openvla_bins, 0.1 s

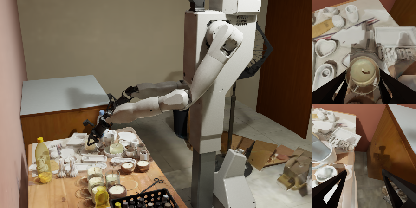R -321 60 2246, -74 66 9, -31 -46 83, 89. L -400 228 1988, -62 72 30, 6 -34 94, 62. Base. Camera 958, 0 -94 -34

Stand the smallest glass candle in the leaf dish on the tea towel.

128 128 128 128 128 128 252 128 130 131 126 129 129 59 128 128 128
